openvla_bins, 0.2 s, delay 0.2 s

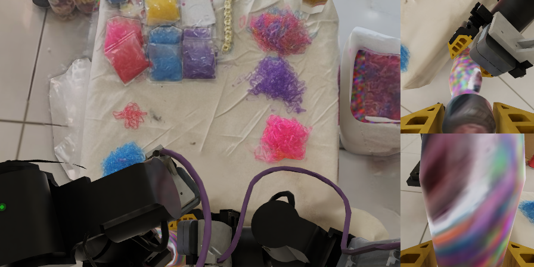R -35 158 789, -93 8 35, 1 -97 24, 47. L -66 121 666, 31 22 92, 61 70 -37, 39. Camera 1080, -1 -31 -95

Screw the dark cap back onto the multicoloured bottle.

128 128 128 128 128 127 10 128 128 128 128 128 128 0
